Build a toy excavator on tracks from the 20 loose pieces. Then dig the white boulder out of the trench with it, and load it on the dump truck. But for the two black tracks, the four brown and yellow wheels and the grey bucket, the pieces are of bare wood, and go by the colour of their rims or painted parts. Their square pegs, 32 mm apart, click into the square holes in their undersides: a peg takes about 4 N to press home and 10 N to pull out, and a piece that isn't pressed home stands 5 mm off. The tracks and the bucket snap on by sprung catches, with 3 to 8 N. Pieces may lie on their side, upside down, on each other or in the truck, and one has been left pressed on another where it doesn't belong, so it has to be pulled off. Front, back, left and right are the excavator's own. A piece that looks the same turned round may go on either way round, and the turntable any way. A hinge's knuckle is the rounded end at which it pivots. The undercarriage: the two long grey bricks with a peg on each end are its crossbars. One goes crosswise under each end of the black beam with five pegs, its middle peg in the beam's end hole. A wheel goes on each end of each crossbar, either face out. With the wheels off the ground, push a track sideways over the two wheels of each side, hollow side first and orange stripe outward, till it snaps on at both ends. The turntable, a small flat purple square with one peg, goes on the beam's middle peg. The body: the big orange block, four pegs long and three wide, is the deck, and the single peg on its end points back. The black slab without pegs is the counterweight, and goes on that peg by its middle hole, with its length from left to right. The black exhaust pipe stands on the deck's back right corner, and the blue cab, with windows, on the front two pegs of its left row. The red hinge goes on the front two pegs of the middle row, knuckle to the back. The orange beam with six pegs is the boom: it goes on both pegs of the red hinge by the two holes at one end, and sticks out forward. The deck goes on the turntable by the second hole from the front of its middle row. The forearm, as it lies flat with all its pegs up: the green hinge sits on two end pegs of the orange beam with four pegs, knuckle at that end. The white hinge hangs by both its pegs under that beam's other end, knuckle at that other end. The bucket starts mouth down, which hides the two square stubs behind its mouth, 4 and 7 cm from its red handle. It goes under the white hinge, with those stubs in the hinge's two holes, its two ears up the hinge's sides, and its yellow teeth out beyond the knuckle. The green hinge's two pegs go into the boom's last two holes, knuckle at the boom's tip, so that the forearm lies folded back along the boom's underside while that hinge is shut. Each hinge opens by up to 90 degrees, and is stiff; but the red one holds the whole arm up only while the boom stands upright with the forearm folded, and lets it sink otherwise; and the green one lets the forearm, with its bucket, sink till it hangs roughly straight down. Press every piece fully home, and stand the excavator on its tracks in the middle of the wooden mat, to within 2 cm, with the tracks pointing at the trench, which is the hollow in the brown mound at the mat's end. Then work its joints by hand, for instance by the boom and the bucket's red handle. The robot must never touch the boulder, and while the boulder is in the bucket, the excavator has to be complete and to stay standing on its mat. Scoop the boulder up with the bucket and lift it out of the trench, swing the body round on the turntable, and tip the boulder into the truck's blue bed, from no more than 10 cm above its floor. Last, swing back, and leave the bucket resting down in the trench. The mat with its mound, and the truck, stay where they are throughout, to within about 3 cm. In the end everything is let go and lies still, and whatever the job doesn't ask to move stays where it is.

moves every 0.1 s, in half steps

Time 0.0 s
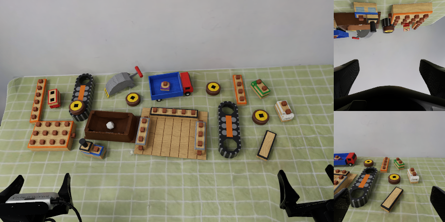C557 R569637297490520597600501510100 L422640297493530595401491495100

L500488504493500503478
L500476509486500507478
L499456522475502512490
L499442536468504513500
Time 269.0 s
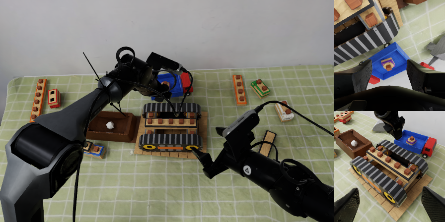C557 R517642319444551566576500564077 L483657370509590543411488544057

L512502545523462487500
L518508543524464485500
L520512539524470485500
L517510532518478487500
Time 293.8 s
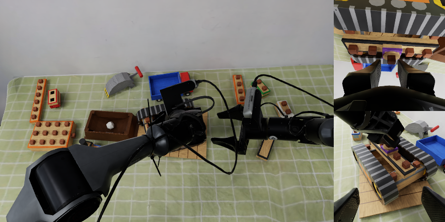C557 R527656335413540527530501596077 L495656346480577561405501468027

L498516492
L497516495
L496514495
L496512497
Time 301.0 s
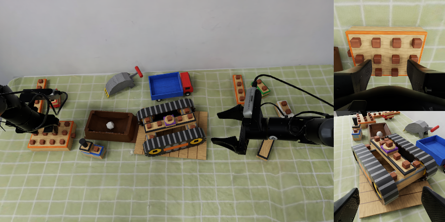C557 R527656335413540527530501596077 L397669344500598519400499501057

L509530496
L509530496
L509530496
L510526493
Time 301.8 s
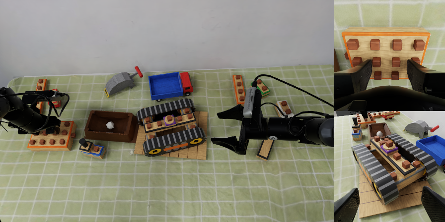C557 R527656335413540527530501596077 L397671344500598519400500502057

L509516491
L508514494
L505508497
L504506498
L504504498
L504504498
L504502498
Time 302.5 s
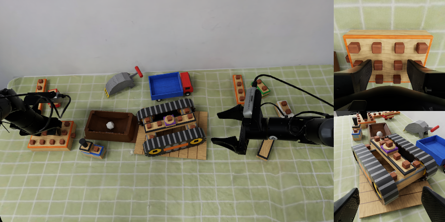C557 R527656335413540527530501596077 L398672343500598518400500502057

L504502498499500498473
L504502498499500498473
L503502496499502498486
L501502497499500498487
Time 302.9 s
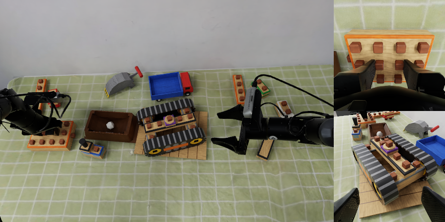C557 R527656335413540527530501596077 L398672344501598518400500502045

L501502497497500499487
L501484497
L500466500
L499434503500500500490
L497402508
L513378514507504501490
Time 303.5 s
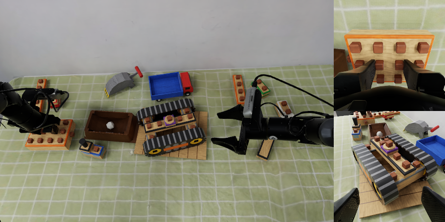C557 R527656335413540527530501596077 L399666343503599515400503504045

L529366515508510503490
L555396510506516504490
L571426505504520505490
L578446501504522505490
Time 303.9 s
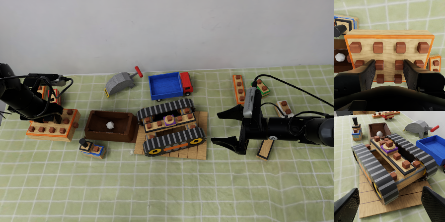C557 R527656335413540527530501596077 L409653344506599514401504513045

L548460504505514506490
L549462501507516506490
L556464498507518506490
L571464496506522504490
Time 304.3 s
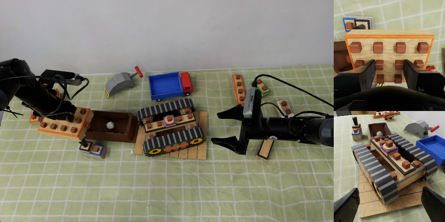C557 R527656335413540527530501596077 L420650344506599515403503524045

L551470496506516504490
L551474492504516505490
L559474485504518505490
L573474481505522502490
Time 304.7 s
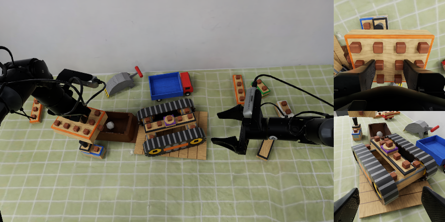C557 R527656335413540527530501596077 L431649342508599514407502535045

L551474487505516502490
L548476484505516502490
L559476479505518502490
L571478473505524502490
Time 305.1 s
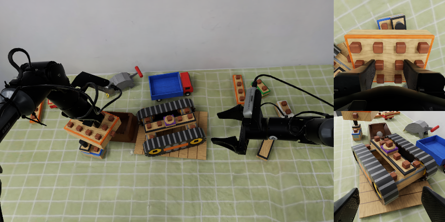C557 R527656335413540527530501596077 L442649338509599512411503546045

L550478483505516502490
L546478481507516501490
L554478473507518501490
L568478466507524501490
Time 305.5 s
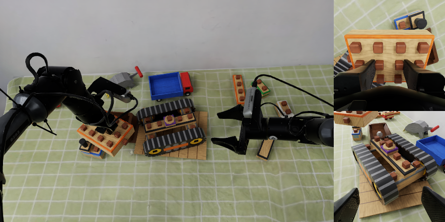C557 R527656335413540527530501596077 L452649333511599510417503556045

L548478480507516501490
L545480479509518500490
L550482470509520500490
L562482462509524500490
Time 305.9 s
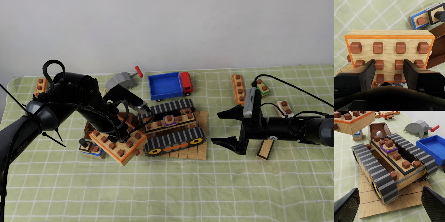C557 R527656335413540527530501596077 L461649326512599508425504566045

L544480477509516500490
L542482476511516499490
L547484467511520499490
L557486456511526499490
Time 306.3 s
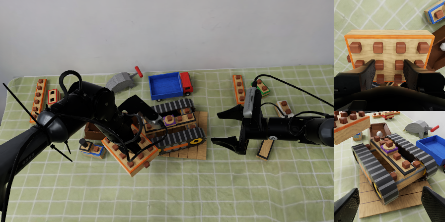C557 R527656335413540527530501596077 L468649321512599507432503574045

L540484472508518498490
L539486471510518498490
L542488463510520498490
L554490450509526496490
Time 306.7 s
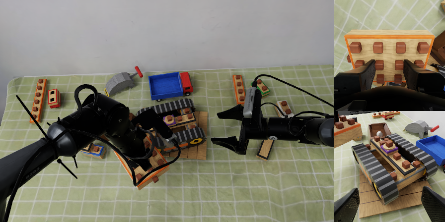C557 R527656335413540527530501596077 L477650311513599505444503583045

L538488469509518496490
L534494469509518496490
L539502460509520496490
L545508446509524496490
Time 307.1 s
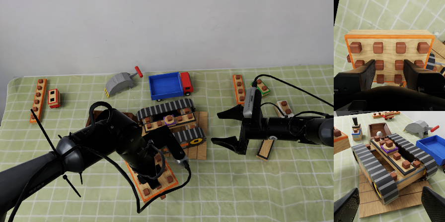C557 R527656335413540527530501596077 L483653302514599503455503589045

L534528460509520496490
L524544480509512496490
L515550495508506494490
L512538503508504494490
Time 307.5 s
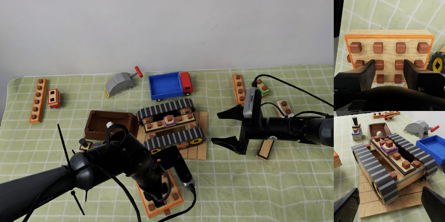C557 R527656335413540527530501596077 L486662296514599503462503592045

L510532507507504497490
L509526509507502497490
L509526509506502495490
L507522510506500495490
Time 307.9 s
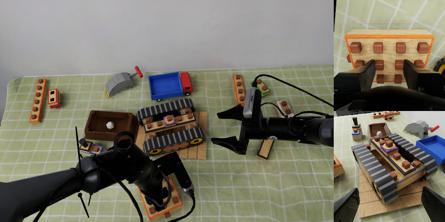C557 R527656335413540527530501596077 L486668296515599504463502593045

L507512510505500496490
L509508509505500496490
L509506509505500496490
L509508509505500496490
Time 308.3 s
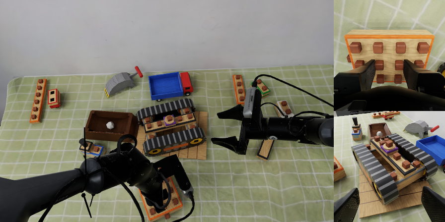C557 R527656335413540527530501596077 L486671296515599504463502593045

L509508509
L509508509
L509504509
L506502508
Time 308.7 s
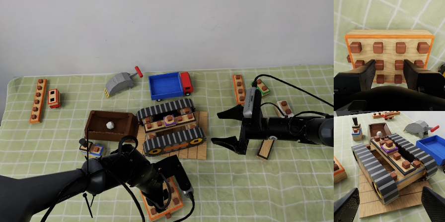C557 R527656335413540527530501596077 L486672296516599505462501593045

L505502506
L505502506
L505502506
L505502506
L505502506
L505502506
L505502506504500498515
L505502506504500498515
L505500506504500498510
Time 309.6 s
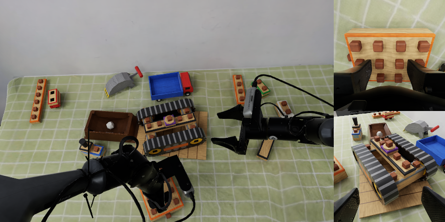C557 R527656335413540527530501596077 L487672297516598506463501593058

L503500505
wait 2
L495482498500500500500
L490462493498500501500
L481450498496490500500
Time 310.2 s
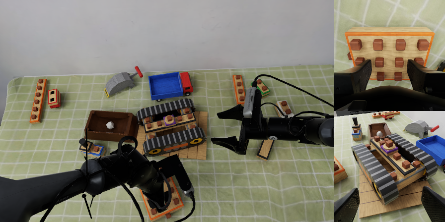C557 R527656335413540527530501596077 L486671296517598506463501593058

L476438505493480499500
L472448515491466495500
L471458518489458494500
L473470517488452493500
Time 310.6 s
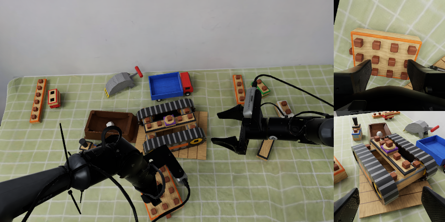C557 R527656335413540527530501596077 L482665298516599503448506585058

L475474518488452493500
L475476518488452493484
L476478515488452493484
L476478515489450490492
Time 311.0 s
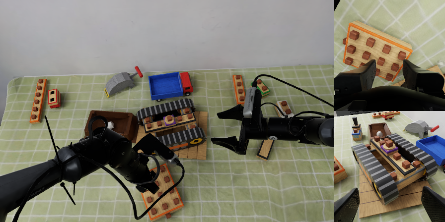C557 R527656335413540527530501596077 L477664302518598502428512568043

L477478517489450490500
L475480514487452491500
L474482510485452492500
L474482510485452492500
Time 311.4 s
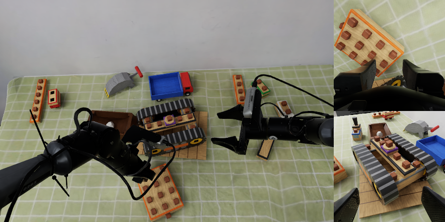C557 R527656335413540527530501596077 L474663305521598501414518549043

L476480509487452491500
L475480507487452491500
L475482507487452491500
L474482506485452492500
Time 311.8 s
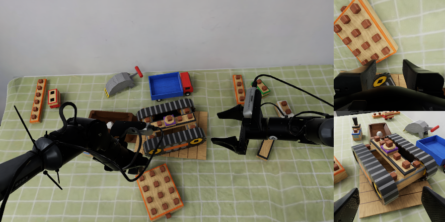C557 R527656335413540527530501596077 L469661308525597501405524520043

L474482506484452490500
L476482505486452489500
L477484507486454489500
L477484507486454489500
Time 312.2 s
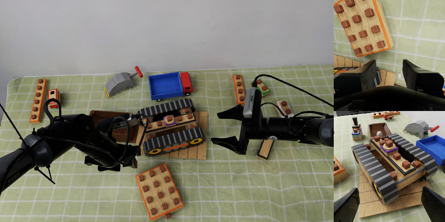C557 R527656335413540527530501596077 L465660310529596502405529493043

L477484507486454489500
L478484504485454487500
L478484504485454487500
L478484504485454487500
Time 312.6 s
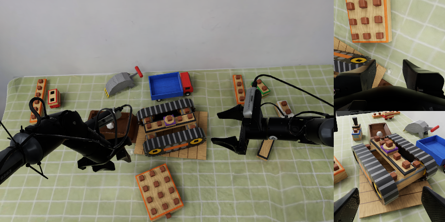C557 R527656335413540527530501596077 L461660312533594503412532466043

L478484506485454487500
L478484506487454486500
L480484505487454486500
L480484505487454486500
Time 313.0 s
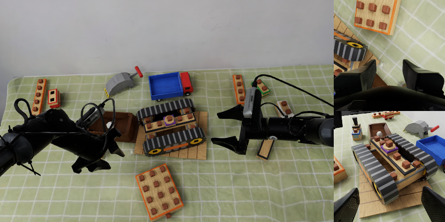C557 R527656335413540527530501596077 L457659314537593506425534442043

L478484506487454486500
L478484506486454484500
L478484506486454484500
L478486506488454484500
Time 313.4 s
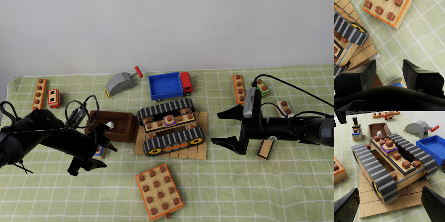C557 R527656335413540527530501596077 L453659316541591509443533425043

L478486506488456484500
L479486507488456484500
L478484510488456484500
L477486508487454482500
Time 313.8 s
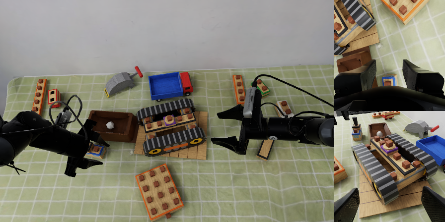C557 R527656335413540527530501596077 L448658318544589514466531411043

L477488507489454481500
L478490506489456481500
L477490507489456481500
L474488510490456483500
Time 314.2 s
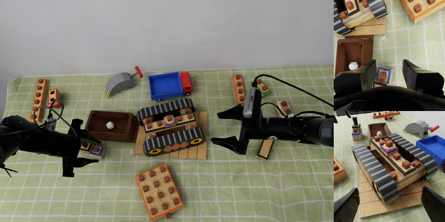C557 R527656335413540527530501596077 L444658320547586520492527404043

L474490510490454483500
L472490511489454481500
L472490511491454480500
L470490512492454482500
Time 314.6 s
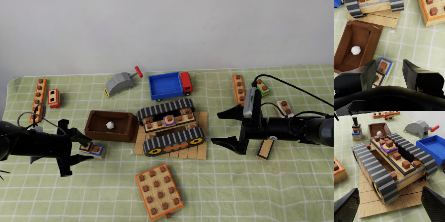C557 R527656335413540527530501596077 L439658321548583527518520404043

L470492512492454482500
L467492511491454480500
L466492512491454480500
L469492510493458481500
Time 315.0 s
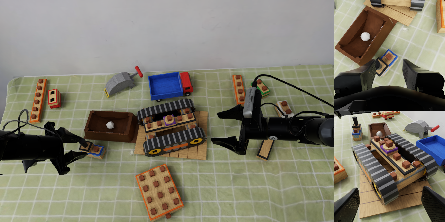C557 R527656335413540527530501596077 L433658323548581535544513411043

L473494508494462483500
L478494506495468485500
L486494504497480488500
L488494503498482490500
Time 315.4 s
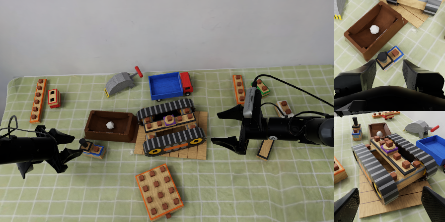C557 R527656335413540527530501596077 L428658324546579541560506420043

L488494503498482490500
L486494502497480488500
L484492503497478488500
L488492503498482490500
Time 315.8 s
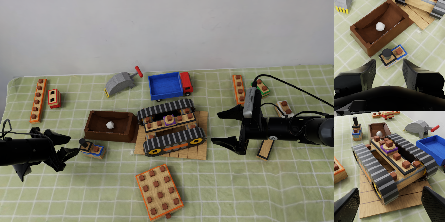C557 R527656335413540527530501596077 L426658324545578544568502427043

L495494503498488492500
L498494501499494494500
L501494502
L501494502
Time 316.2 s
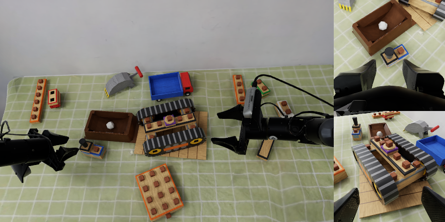C557 R527656335413540527530501596077 L425658325545578545570501429043

L503492501
L503494501
L504494500
L504494500
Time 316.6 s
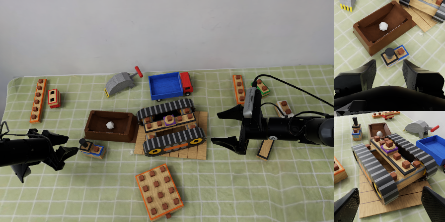C557 R527656335413540527530501596077 L425657325545577545571500430043

L502496499
hold
hold
hold
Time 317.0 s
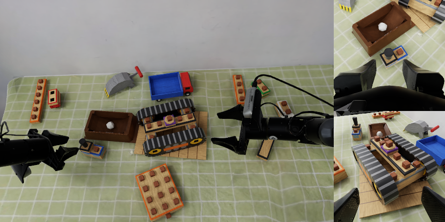C557 R527656335413540527530501596077 L425657324546577545571499429043

hold
L505508506
L512518512
L516530519
L518538520
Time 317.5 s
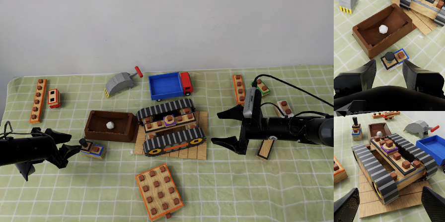C557 R527656335413540527530501596077 L427659327546576546571499430043

L517538517
L515534513
L511530510
L510528507
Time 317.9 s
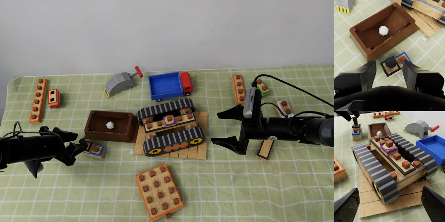C557 R527656335413540527530501596077 L429663330546576546571499430043

L509526505
L507522501
L507522501
L508522503
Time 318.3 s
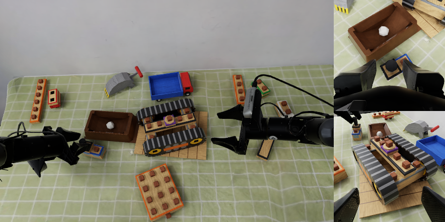C557 R527656335413540527530501596077 L430665331546576546572499430043

L507522501
L506518499
L503514496
L502512495
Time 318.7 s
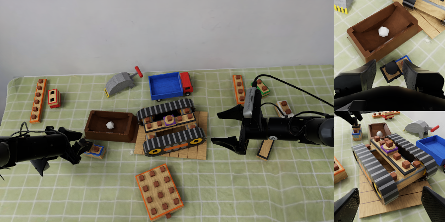C557 R527656335413540527530501596077 L431666332546576546572499430043

L502512495
L502512495
L500510496
L501506497
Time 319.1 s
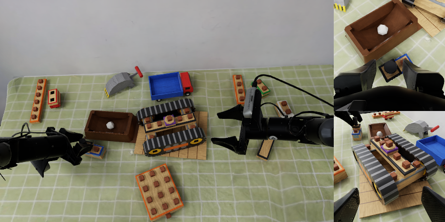C557 R527656335413540527530501596077 L431667331546577545571499430043

hold
hold
hold
R502476508508500498473 L500500500503500501463
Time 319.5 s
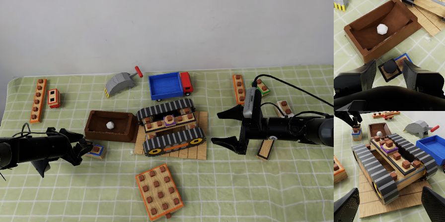C557 R527656335413540527530500596071 L431667331545577545571499430036

R503454516517502499473 L500500500503500501463
R503432525527502496486 L500490500500500500478
R502418532533502496500 L500478500500500500491
R501418535533502496500 L500470500500500500491
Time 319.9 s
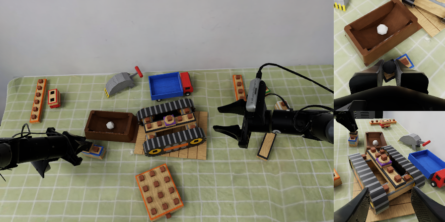C557 R527645337413537532529488595051 L431667331545577545572499430016

R488420545534510488500 L516442510505506502491
R477420555536516483500 L534418522510512502490
R463418562535524481500 L565400529516518501490
R457418564535528481500 L585392531518522500490
